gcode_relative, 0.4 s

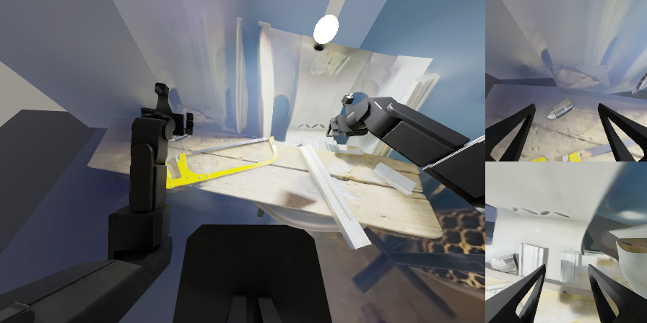R 601 -345 31, 25 2 -97, 4 -100 -1, 67. L 598 265 124, 83 9 -55, 0 -99 -16, 99. Base. Camera 217 24 484, 50 2 -87, 0 -100 -2

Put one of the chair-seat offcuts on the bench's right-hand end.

T1 G91 G1 X-2.9 Y-0.7 Z-27.6 A0.0 B1.6 C-1.9 S68.8
T2 G91 G1 X0.0 Y0.0 Z0.0 A0.0 B0.0 C0.0 S98.8
